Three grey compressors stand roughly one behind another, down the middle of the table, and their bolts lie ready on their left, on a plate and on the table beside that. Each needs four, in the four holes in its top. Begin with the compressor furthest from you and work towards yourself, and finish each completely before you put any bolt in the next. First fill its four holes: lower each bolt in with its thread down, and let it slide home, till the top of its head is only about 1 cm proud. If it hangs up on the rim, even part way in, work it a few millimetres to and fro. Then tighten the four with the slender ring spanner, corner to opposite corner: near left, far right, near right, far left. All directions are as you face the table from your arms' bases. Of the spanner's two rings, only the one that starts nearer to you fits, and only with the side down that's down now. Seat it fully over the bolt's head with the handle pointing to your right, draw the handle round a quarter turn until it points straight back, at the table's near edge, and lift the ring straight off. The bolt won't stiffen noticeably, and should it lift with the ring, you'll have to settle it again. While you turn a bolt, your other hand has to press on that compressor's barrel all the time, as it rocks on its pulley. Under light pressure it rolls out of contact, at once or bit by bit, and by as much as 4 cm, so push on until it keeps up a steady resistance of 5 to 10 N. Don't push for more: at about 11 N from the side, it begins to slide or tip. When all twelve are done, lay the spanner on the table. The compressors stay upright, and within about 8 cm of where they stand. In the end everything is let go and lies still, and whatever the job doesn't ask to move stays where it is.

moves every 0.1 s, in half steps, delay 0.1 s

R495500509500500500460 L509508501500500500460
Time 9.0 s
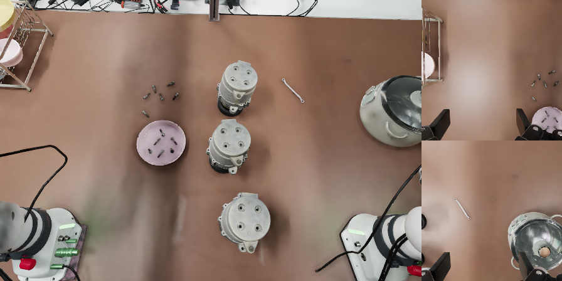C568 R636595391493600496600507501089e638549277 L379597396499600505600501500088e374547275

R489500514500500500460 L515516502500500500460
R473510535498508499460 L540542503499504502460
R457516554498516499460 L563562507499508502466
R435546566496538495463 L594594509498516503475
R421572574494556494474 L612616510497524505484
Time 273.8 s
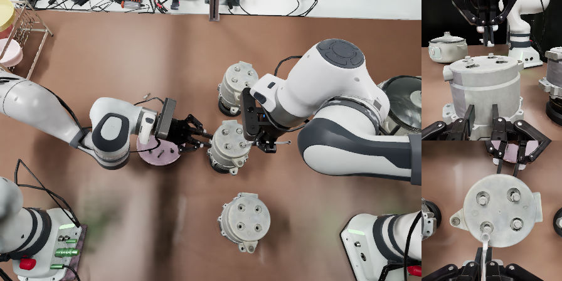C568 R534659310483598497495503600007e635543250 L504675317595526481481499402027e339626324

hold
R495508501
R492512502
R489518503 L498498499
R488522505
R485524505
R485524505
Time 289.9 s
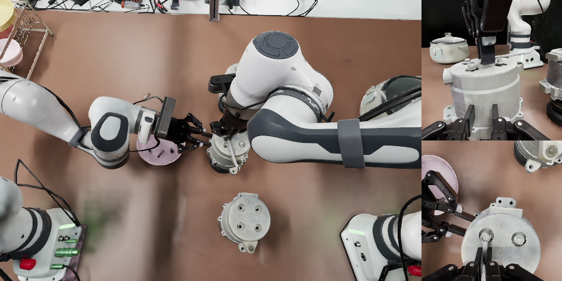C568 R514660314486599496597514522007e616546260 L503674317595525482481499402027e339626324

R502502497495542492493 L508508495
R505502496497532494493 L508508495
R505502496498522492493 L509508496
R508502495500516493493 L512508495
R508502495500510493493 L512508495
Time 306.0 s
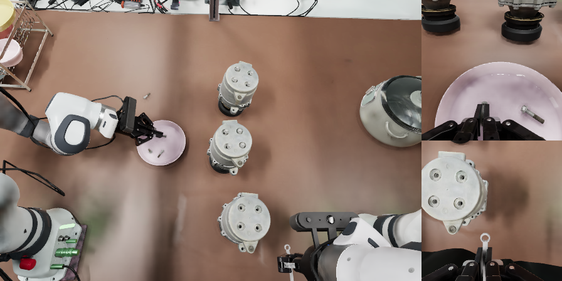C568 R548651235486599501599514501007e673555226 L456706335578562499501497400005e325597310

L496504502506500501495
L496504502506500501495
L495504501506502501495
L495504501506502501495
L495504501506500501536
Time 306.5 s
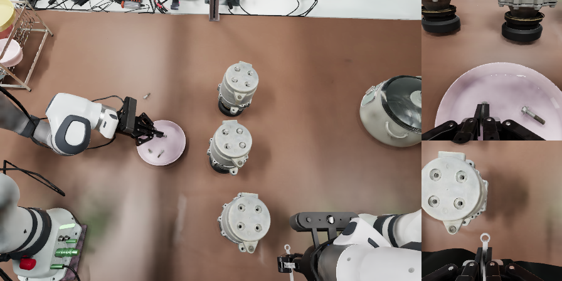C568 R548651235486599501599514501007e673555226 L456706335578562499501497400005e326597311

L495504501506500501536
L496502502506500501534
L501494503507500500525
L504488505507500500517
L505488503507500500508
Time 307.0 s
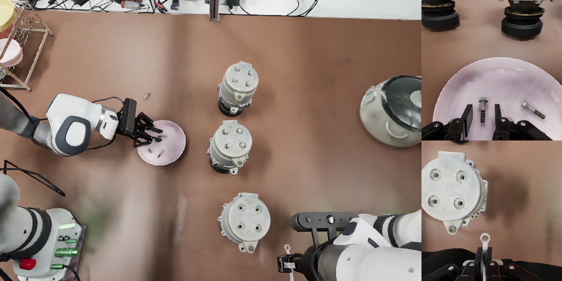C568 R548651235486599501599514501007e673555226 L455708335577563499501497400037e326598311

L502488504507500500500
L502488504505500499500
L502488504505500499500
L502488504505500499500
L501488503505500499500
L502488501505500499500
L502488501
L503480502505500503500
L506472501506500506500
L506470501506500529500
L505468503505500551500
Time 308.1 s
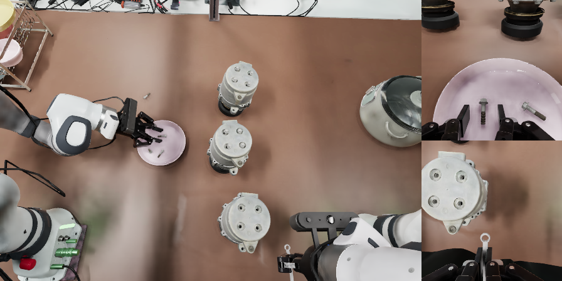C568 R548651235486599501599514501007e673555226 L456708335577563499501497400042e329596311

L503468502505500577500
L499468502508502597500
L488466512512504609500
L470462538521504605500
L500500500500500500500
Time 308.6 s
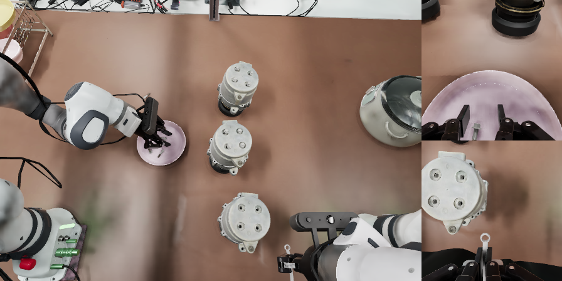C568 R548651235486599501599513501007e673555226 L463707330561579493498492400042e353576312

L500500500500500500500
L511488502
L507490500
L506490497
L505492496
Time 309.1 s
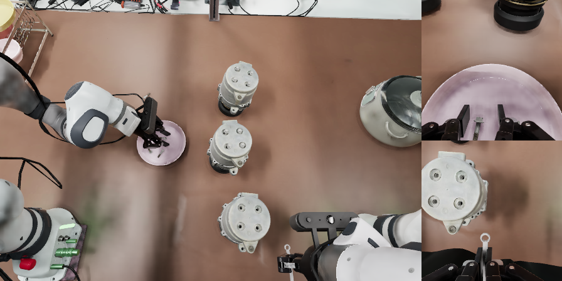C568 R548651235486599501599513501007e673555226 L462708331560580492499491400042e352576312

L505492496
L504492498
L502492497
L502492497
L502484497
L501474498
L498460499503500506500
L493450500505502515500
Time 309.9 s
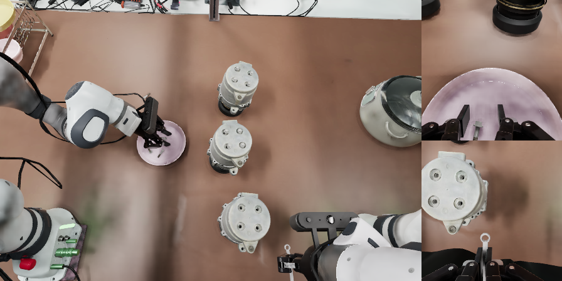C568 R548651235486599501599513501007e673555226 L464706331561579492498492400042e353575312

L482456499509504533500
L473464498513508549500
L465472500516508563500
L466474506519510569500
L468472511521510570500
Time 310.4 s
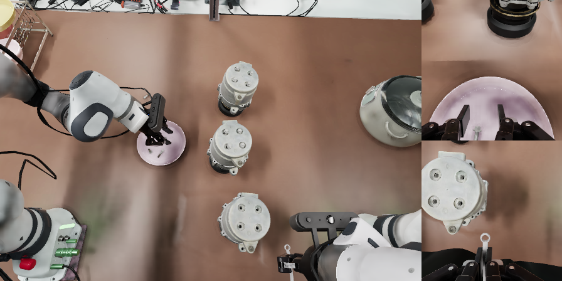C568 R548651235486599501599513501007e673555226 L465700329548587491494493400042e362564303

L467470517521508570500
L461472523522508569500
L459476527521508566500
L461486526517508559500
L466498522512506554500
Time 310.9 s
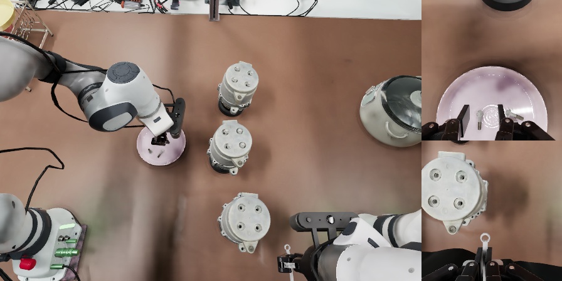C568 R548651235486599501599513501007e673555226 L463697330510599498486500401042e384553287

L469508517509506545500
L475516511505504538500
L481520505502504529500
L485524503498502522500
L486522504497500517500
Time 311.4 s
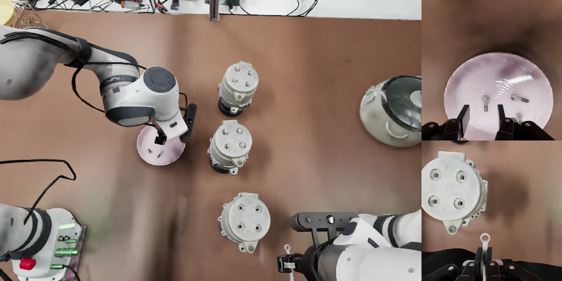C568 R548651235486599501599513501007e673555226 L461697332486599505482503402042e390554286

L486520504496500511500
L486516504496500507500
L487514502497500505500
L486510501497500505500
L487508499
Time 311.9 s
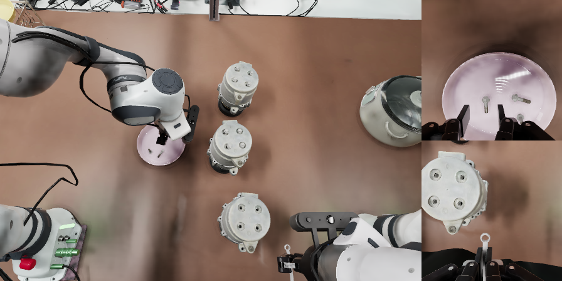C568 R548651235487599501599513501007e673555226 L461699332483598505481501402042e392555289

L488508500
L487508499
L487508499
L487508499
L487508499
L487508499
L488506500
L493504500
hold
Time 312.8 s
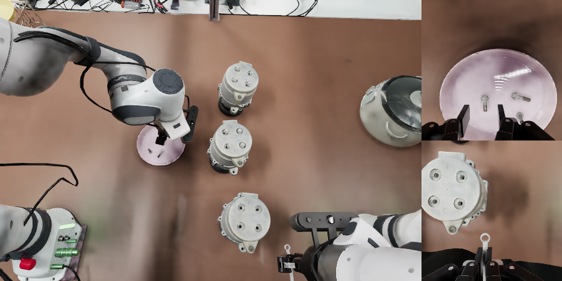C568 R548651235487599501599513501007e673555226 L459700332481598504482500402042e392556290

hold
hold
hold
L500506500502500501486
L500512500502502501486
L500530500501502503489
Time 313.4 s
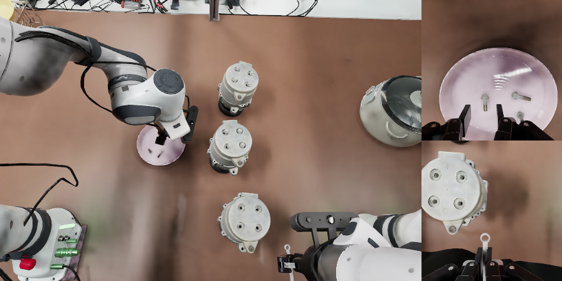C568 R548651235487599501599513501007e673555226 L459700332480598504481500402034e392556290

L500546500
L503548499
L505544499
L510532499
L512522500
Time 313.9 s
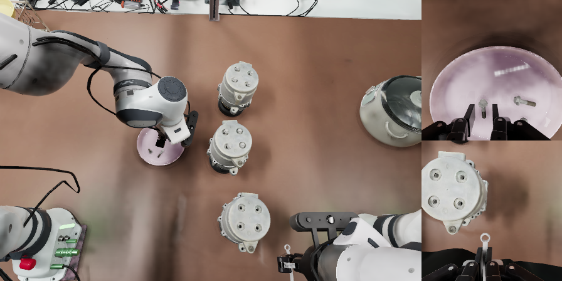C568 R548651235487599501599513501007e673555226 L458706332477597504480500402027e394559294

L512512500
L512506500
L511504502
L509502501
L509502501
L508502498
L508502498
L508502498
L508502498
L508502498
L507502500
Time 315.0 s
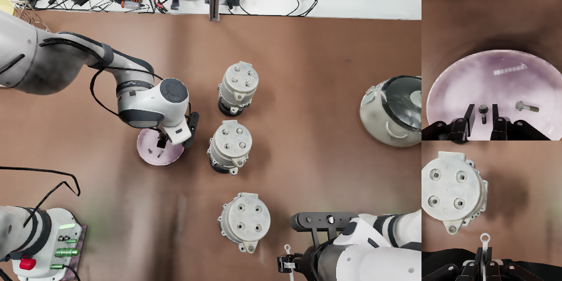C568 R548651235487599501599513501007e673555226 L458708333477597504480500402027e395561296

L504502498
hold
hold
hold
hold
L498502496
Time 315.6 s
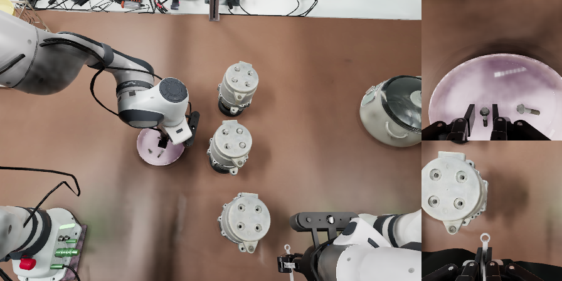C568 R548651235487599501599513501007e673555226 L459708333479598504480500402027e395561296

hold
hold
hold
hold
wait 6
L499498502500502500472
